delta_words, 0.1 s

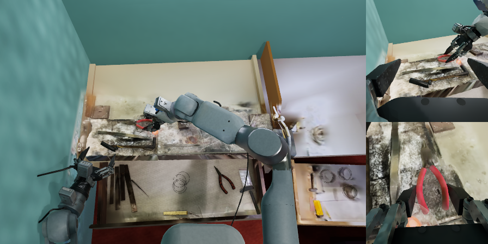R -179 1183 582, -63 77 14, 21 0 98, 51. L -307 1026 398, 26 26 93, 96 1 -27, 101. Camera 1190, -1 89 45, 100 1 0

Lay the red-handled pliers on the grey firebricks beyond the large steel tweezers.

R down 2 near 2 tipaway 0 close 41
